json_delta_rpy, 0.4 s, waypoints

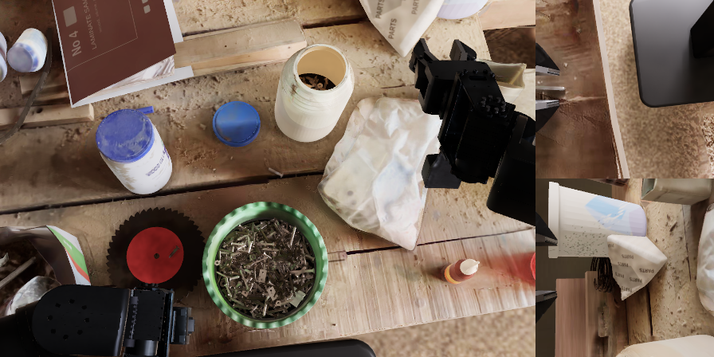R 546 -262 267, 86 -12 -50, 14 99 0, 44. L 211 180 22, 1 0 -100, 14 99 0, 24. Camera 191 23 898, 29 -3 -96, -10 -99 0

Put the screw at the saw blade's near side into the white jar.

{"right": {"position": {"x": 0.0, "y": 0.0, "z": -0.1}, "rotation": {"roll": -0.3, "pitch": -0.5, "yaw": 0.3}, "grip": 0.42}, "left": {"position": {"x": 0.0, "y": 0.0, "z": -10.0}, "rotation": {"roll": 0.0, "pitch": 0.0, "yaw": -0.1}, "grip": 0.00}}
